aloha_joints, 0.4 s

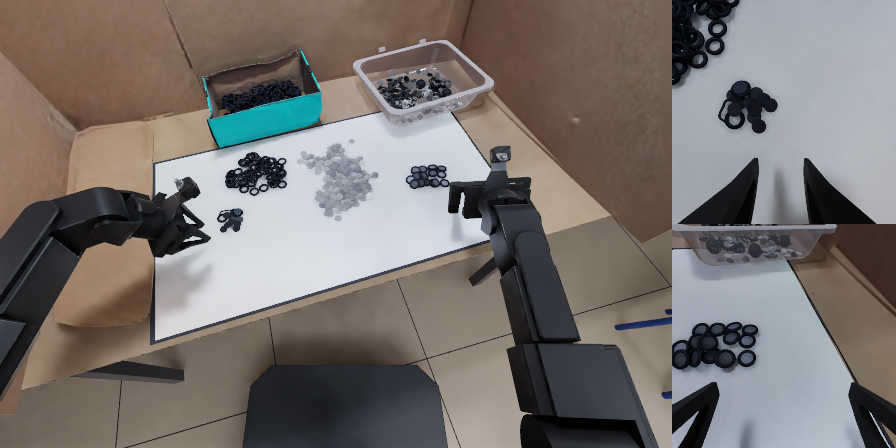R joints -5 8 -1 -86 0 0 34, 604 -279 77, 84 -10 -53, -3 -99 14, 99. L joints 10 -39 -11 80 34 -56 -50, 497 293 68, 28 -45 -85, -85 -53 0, 34. Torso joints 40. Base. Camera 216 23 590, 50 0 -87, 0 -100 0
[0.177, -0.686, -0.195, 1.402, 0.599, -0.970, -0.881, 0.34, -0.089, 0.148, -0.018, -1.503, -0.001, 0.002, 0.587, 0.99, 0.040, 0.000, 0.000, 0.000]

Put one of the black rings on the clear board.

[0.176, -0.686, -0.195, 1.402, 0.599, -0.970, -0.881, 0.35, -0.089, 0.148, -0.018, -1.503, -0.001, 0.002, 0.587, 0.99, 0.040, 0.020, -0.001, -0.014]
